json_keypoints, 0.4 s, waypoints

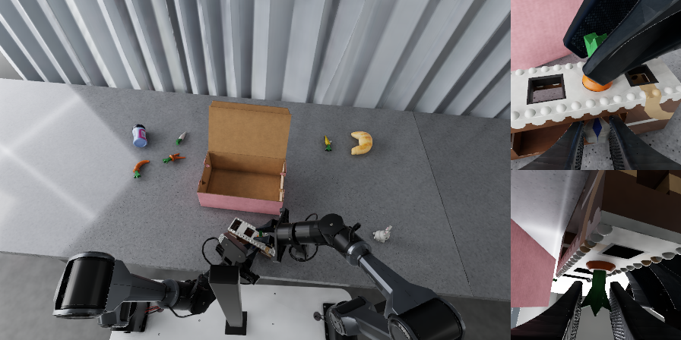R 190 -56 78, 18 76 -62, -98 17 -8, 20. L 165 -37 29, 70 -57 -44, -63 -78 1, 20. Camera -100 -31 834, 56 -1 -83, 3 -100 3
{"right": {"points": [168.5, -147.8, 152.3, 210.1, -59.8, 79.4, 170.4, -52.9, 76.2]}, "left": {"points": [81.2, 31.9, 81.6, 152.2, -52.0, 29.6, 177.2, -21.2, 29.0]}}

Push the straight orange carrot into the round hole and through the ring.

{"right": {"points": [168.0, -149.1, 150.4, 199.7, -59.6, 76.3, 180.1, -56.2, 74.8]}, "left": {"points": [80.7, 31.6, 73.7, 158.8, -45.1, 23.6, 171.4, -29.5, 23.3]}}
